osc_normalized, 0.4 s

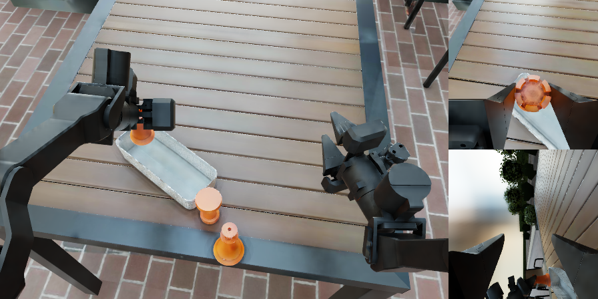R 484 -162 200, 92 39 0, 0 0 -100, 65. L 532 229 150, 64 4 -77, 6 -100 0, 37. Camera 74 7 728, 55 4 -83, 7 -100 0

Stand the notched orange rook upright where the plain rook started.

[0.000, 0.000, 0.000, 0.000, 0.000, 0.000, -0.51, -0.007, -0.054, 0.003, 0.000, 0.002, -0.034, 0.41]
